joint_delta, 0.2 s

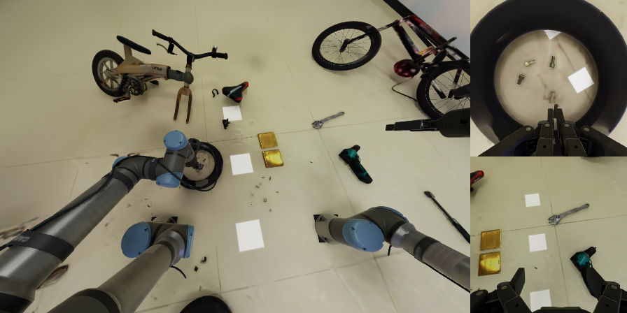R joints -73 -54 -111 -79 82 14, 370 -517 422, 48 -2 -87, 0 -100 2, 87. L joints -95 -80 -135 -56 91 18, 327 290 86, -1 0 -100, -41 -91 0, 8. Camera 105 87 807, 37 -3 -93, -1 -100 3

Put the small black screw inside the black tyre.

R500500500500500500501 L572473458570500490492
